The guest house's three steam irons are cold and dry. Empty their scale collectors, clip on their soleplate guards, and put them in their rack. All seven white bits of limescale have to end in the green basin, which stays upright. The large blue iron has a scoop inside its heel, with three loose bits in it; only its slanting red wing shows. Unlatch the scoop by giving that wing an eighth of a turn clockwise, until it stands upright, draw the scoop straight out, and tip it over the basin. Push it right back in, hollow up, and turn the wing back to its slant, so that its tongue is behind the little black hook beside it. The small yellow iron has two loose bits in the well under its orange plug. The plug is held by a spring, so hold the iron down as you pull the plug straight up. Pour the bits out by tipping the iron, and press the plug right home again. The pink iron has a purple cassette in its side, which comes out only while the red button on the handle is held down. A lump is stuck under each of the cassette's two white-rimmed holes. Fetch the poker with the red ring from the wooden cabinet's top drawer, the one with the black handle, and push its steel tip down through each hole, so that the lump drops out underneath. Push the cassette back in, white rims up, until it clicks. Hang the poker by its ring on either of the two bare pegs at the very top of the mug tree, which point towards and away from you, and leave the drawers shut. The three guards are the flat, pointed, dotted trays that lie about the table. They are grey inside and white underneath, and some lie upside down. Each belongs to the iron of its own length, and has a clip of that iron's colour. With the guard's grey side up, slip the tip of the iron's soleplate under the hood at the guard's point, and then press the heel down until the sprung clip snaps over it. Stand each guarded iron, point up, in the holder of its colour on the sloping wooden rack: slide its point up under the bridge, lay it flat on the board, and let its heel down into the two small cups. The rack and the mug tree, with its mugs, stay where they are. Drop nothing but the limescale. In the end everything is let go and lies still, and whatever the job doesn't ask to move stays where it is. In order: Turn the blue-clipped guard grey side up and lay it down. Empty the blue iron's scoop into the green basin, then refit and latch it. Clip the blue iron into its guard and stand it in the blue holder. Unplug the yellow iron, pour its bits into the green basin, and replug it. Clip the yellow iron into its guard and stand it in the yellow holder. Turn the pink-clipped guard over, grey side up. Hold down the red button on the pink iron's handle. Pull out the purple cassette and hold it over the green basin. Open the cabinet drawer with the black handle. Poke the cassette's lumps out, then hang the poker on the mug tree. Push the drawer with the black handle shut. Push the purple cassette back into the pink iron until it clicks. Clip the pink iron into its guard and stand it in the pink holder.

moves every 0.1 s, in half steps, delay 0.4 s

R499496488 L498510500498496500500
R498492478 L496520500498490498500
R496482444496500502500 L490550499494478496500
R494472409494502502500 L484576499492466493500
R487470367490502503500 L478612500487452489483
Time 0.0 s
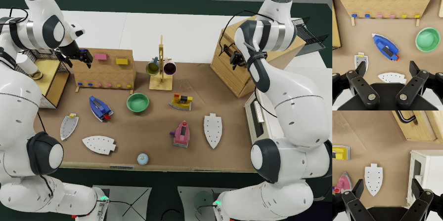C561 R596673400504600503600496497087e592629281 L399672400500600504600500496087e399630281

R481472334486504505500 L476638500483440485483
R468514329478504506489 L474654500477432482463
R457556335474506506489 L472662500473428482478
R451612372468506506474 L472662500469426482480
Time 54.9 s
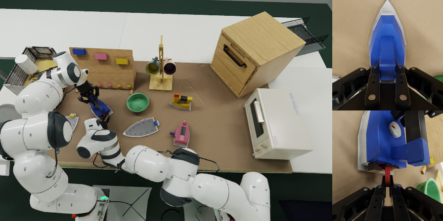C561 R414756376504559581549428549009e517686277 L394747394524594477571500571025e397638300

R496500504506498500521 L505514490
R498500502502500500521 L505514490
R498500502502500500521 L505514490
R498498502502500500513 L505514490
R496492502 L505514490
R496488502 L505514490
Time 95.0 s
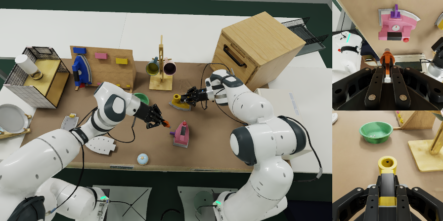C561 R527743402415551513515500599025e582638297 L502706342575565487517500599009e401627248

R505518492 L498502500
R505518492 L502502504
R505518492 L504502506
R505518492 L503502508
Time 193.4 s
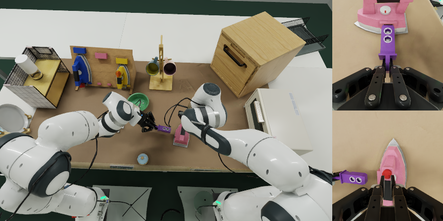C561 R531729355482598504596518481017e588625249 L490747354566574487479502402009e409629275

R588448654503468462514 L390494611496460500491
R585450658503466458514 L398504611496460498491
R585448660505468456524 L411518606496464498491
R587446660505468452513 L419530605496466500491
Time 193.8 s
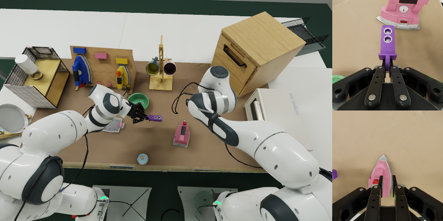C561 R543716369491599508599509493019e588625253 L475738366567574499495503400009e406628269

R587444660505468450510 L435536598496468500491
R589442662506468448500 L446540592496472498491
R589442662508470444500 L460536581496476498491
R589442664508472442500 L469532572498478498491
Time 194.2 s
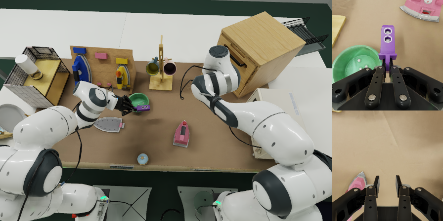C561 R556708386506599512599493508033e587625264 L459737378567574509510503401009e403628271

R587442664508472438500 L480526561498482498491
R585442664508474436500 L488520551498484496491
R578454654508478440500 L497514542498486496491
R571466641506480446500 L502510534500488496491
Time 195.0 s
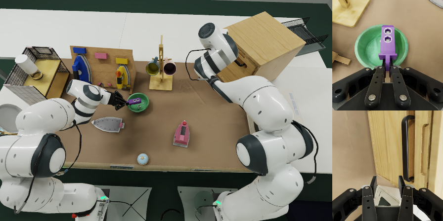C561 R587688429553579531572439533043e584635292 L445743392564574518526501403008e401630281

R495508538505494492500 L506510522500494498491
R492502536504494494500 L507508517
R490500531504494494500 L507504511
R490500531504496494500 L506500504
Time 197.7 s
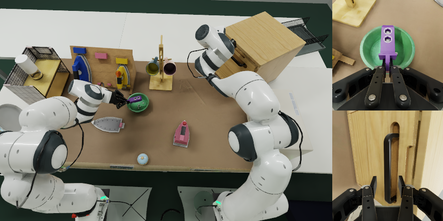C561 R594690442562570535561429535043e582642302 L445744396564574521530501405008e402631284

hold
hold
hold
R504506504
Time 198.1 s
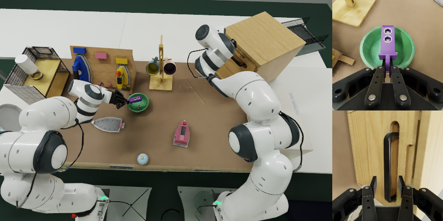C561 R594690441562570535561429535043e582641302 L445744396564574521530501405008e402631284

R508512507
R515520511
R523526516
R527526518
R525524518
R521522519
R517520519
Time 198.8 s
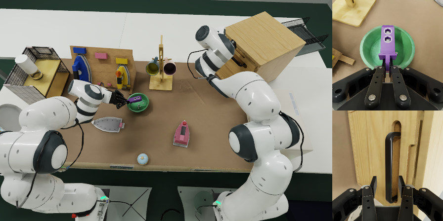C561 R595691441562571535561429535043e583641302 L445744396564574521530501405008e402631284

R517520519
R517520521
R517518519
R515516519
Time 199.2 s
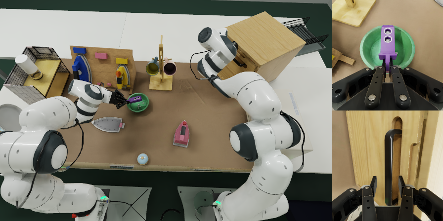C561 R598694442562571535561429536043e583642302 L445744396564574521530501405008e402631284

R511512517
R509510515
R507508515
R507506515
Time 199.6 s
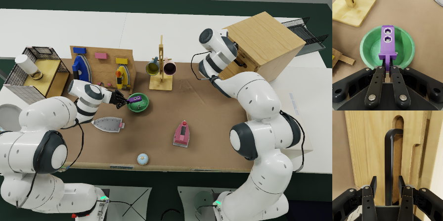C561 R599696443562571535561429536043e584642303 L445744396564574521530501405008e402631284

R507506515
R507506515
R505506512
R503502512
R501498510
R499496508
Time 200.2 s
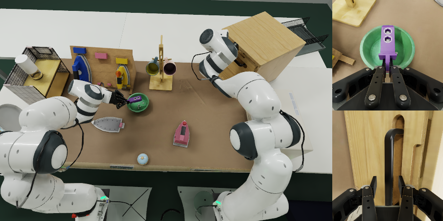C561 R600697444562571535561429536043e584642303 L445744396564574521530501405008e402631284

R500496504
hold
hold
hold
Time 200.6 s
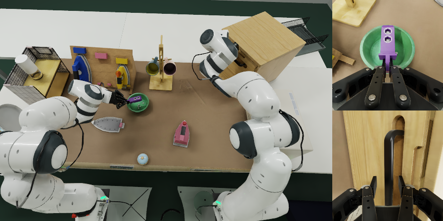C561 R601698445562570535561429535043e584643304 L445744396564574521530501405008e402631284

R500500498498500500460
R500500498498500500460
R500500496498500500460
R500502496498500500471
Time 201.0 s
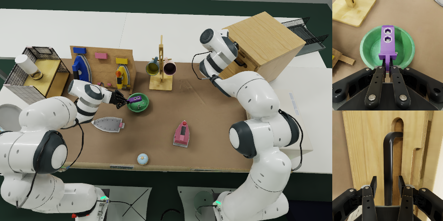C561 R601697446562570535561429535043e584644305 L445744396564574521530501405008e402631284

R500500494498500500484
R500500494498500500484
R500500494498500500484
R500500494
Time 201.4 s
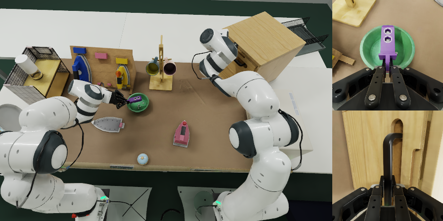C561 R600697446562570536561429535016e584644305 L445744396564574521530501405008e402631284

R500500494
R500500494
R500500494
R493500489
R483500485
R462500473
R442500462
R419500448
R402500437
R406500441
R404500439
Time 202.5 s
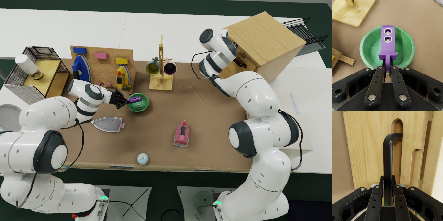C561 R600697445562570535561429535016e584643305 L445744396564574521530501405008e402631284

R404500441
R415500448
R413500446
R410500444
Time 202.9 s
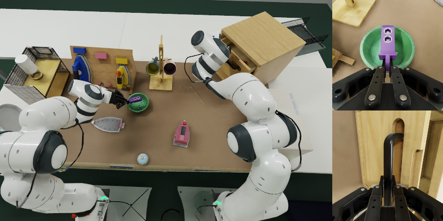C561 R589697439562571533561430537016e581642302 L445744396564574521530501405008e402631284

R417500448
R421498451
R429498455
R437498460
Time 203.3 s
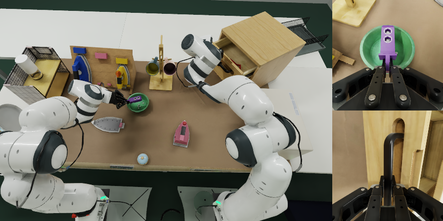C561 R578698433562571533561430537016e578640298 L445744396564574521530501405008e402631284

R448498466
R456498471
R462498473
R464498475
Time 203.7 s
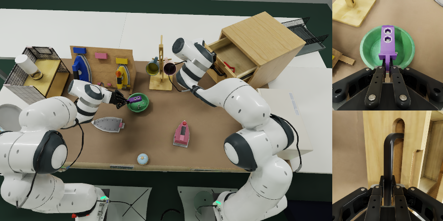C561 R568698427562571533561430537016e576639296 L445744396564574521530501405008e402631284

R466498476
R466498476
R471498480
R471498480
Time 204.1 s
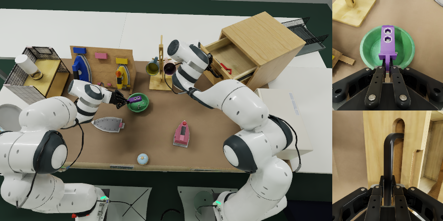C561 R564698425562571533561430537016e575638295 L445744396564574521530501405008e402631284

R469498480
R473498480
R475498482
R479498485
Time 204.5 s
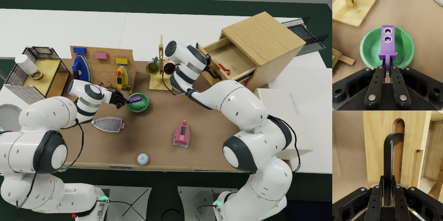C561 R562698423562571533561430537016e574638295 L445744396564574521530501405008e402631284

R481498485
R483498487
R483498487
R485498487
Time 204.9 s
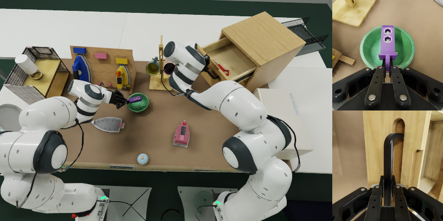C561 R560698422562571533561430537016e574638294 L445744396564574521530501405008e402631284

R491498491
R498498496
R506498498
R510498501
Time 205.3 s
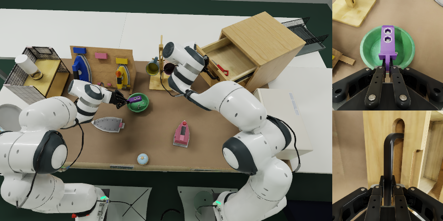C561 R559698422562571534561430537016e574638294 L445744396564574521530501405008e402631284

R510498501
R510498501
R510498501
R510498501
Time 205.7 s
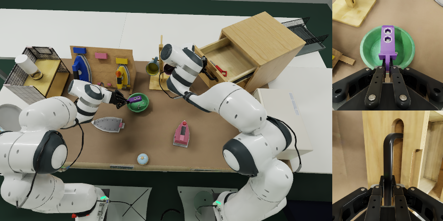C561 R557698421561571535561429536016e573637293 L445744396564574521530501405008e402631284

R506500500500500500526
R500500498498500500526
R500500498498500500526
R500500500498500500519
R504502502498500500507
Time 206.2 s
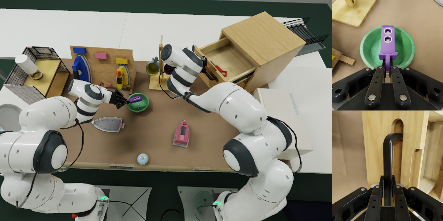C561 R557698421561571535561429535016e574637292 L445744396564574521530501405008e402631284

R506502506
R498496502
R490486497
R475462488496500502500
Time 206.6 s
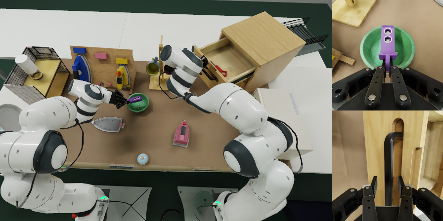C561 R556697420561570536561429535042e574637292 L445744396564574521530501405008e402631284

R459438481496500504500
R482414493484498525500
R512402507473496544500
R552404528466492564500
R579410544465488574500
R596442557471484578494
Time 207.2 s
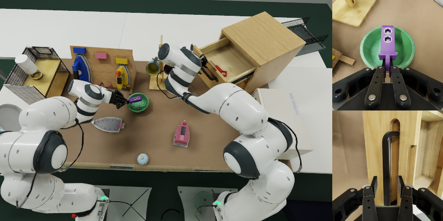C561 R553692418561571535562430535042e574636291 L445744396564574521530501405008e402631284

R598468565474482580494
R599520571487480575494
R601560579497480570500
R577592575506482553500
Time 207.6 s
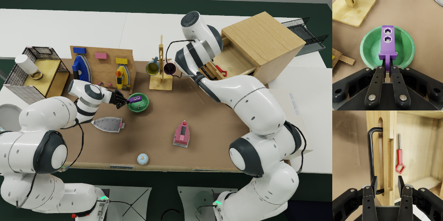C561 R561678418536590524578457545042e580636292 L445744396564574521530501405008e402631284

R551608568510486537500
R513604551509490521500
R483594539507492511500
R474574530508494507500
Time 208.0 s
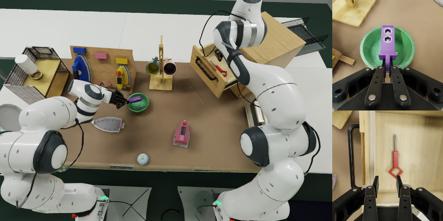C561 R576678424502599517585489552036e590637296 L445744396564574521530501405008e402631284

R478560529508496505500
R488542525506496504500
R494530524506498504500
R497516522506498504500
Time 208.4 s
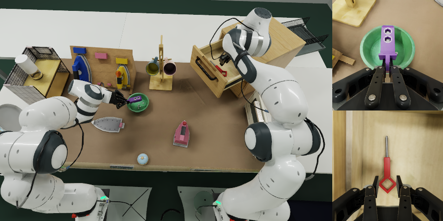C561 R583696431488598519583500555036e595638299 L445744396564574521530501405008e402631284

R498508522506498504500
R498502522506498504500
R498500522506498504500
R498500522506498504500
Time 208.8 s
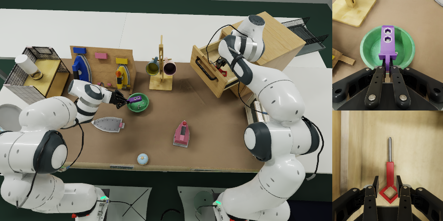C561 R581702432487597519583500556036e594639299 L445744396564574521530501405008e402631284

R498500522506498504500
R499502518506496502500
R501502514
R503502510
R504500504
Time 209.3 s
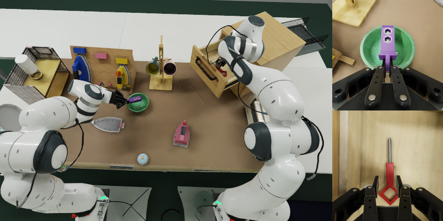C561 R581703432487597520583500556036e594639299 L445744396564574521530501405008e402631284

R504498502
R502496502
hold
hold
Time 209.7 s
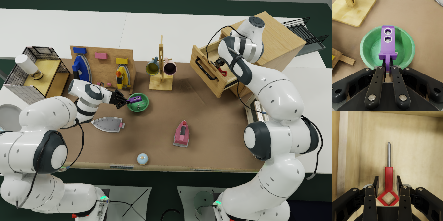C561 R580703434486597521582500557036e594639300 L445744396564574521530501405008e402631284

hold
hold
hold
hold
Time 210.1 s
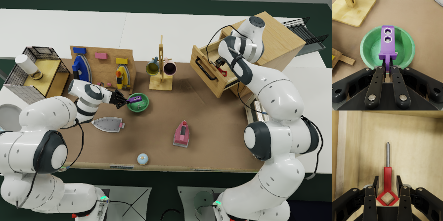C561 R581703435486597522582499557036e594639300 L445744396564574521530501405008e402631284

R498510500
R498518502
R498518502
R496520504
R496518504
R494518504
R494518504
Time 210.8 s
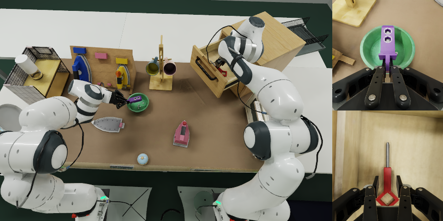C561 R581704435486597521582500557036e595640300 L445744396564574521530501405008e402631284

R492520503
R492520501
R492514499
R492510497
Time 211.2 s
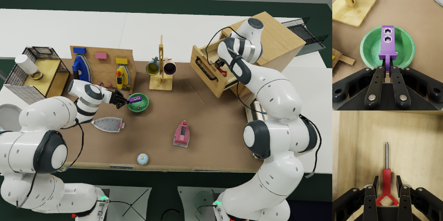C561 R581706435485597521582500557036e595640301 L445744396564574521530501405008e402631284

R494506496
R494504496
R494504496
R494504496
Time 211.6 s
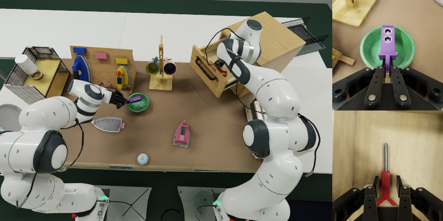C561 R581709436485597521582500557036e595641302 L445744396564574521530501405008e402631284

R494504494
R496502494
R501498492
R503496492
R503496492
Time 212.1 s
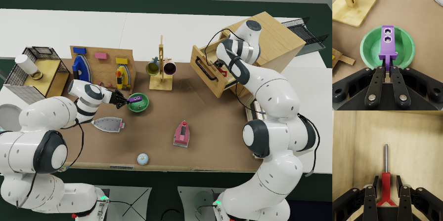C561 R580710437485597521582500557036e595641303 L445744396564574521530501405008e402631284

R503496492
R502496494
R504498496
hold
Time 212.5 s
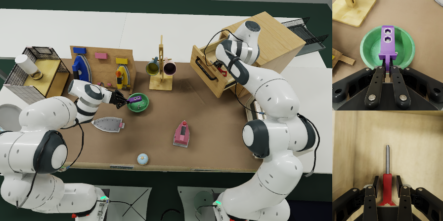C561 R579710437485597521582500557036e594641302 L445744396564574521530501405008e402631284

hold
R504500502
R504500502
hold
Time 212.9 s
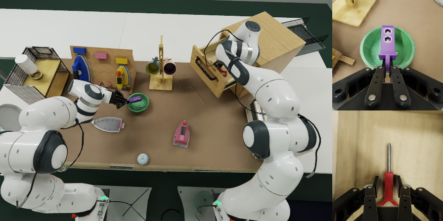C561 R579709436485597521582500557036e594640302 L445744396564574521530501405008e402631284

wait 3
R500500502498502500464
R500500502498502500464
R500500502498502500464
R500500502498502500478
R500500502498502500484
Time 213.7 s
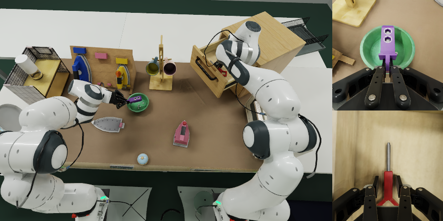C561 R580709436486597521582500557036e594640301 L445744396564574521530501405008e402631284

R500500502500500500484
R500500502500500500484
hold
hold
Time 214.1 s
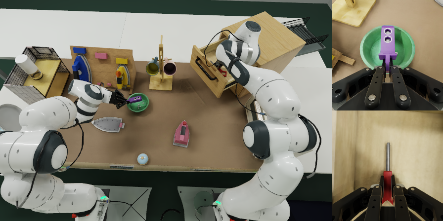C561 R580709436486597521582500557016e594640301 L445744396564574521530501405008e402631284

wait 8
R498488500
R498476500
R498444498
R498416496
R496388496
R496370494
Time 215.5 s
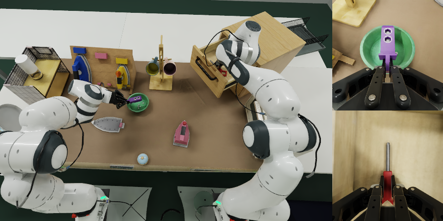C561 R580709436486597522582499557016e594641302 L445744396564574521530501405008e402631284

R490374475498506502490
R483388459496510502490
R471418420492522503490
R462442385488532505490
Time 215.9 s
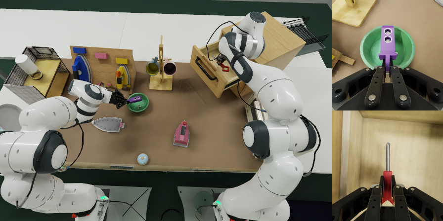C561 R580697436486597522582499557016e594640301 L445744396564574521530501405008e402631284

R454462349483542507490
R448478322481548509490
R437490307479556515490
R427500303479560519490
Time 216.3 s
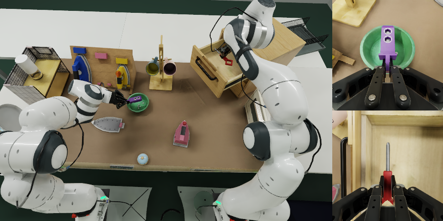C561 R579681430486597520586502550016e593638298 L445744396564574521530501405008e402631284

R415512306476566522490
R405520313476568524490
R387530330472572530490
R376536347470576534490
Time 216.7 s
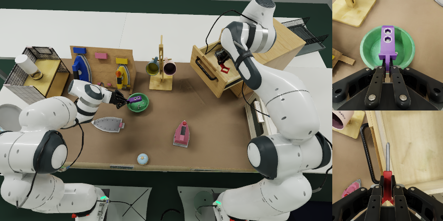C561 R572676414487598516595508531016e591631286 L445744396564574521530501405008e402631284

R364544372465578540490
R357550396465578542490
R348556429463576546490
R343560455463574548490
